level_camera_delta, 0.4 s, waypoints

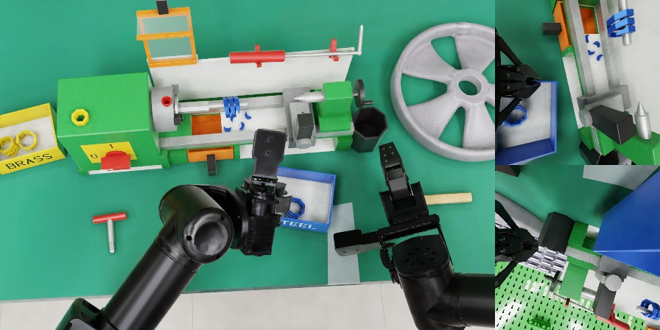R 252 1010 400, -15 14 98, -33 -94 8, 0. L 32 1034 338, 8 85 53, 99 0 -16, 3. Camera 1089, 0 94 35, 100 0 0

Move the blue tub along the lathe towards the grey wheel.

R500500500500500500500 L499504499499500500497
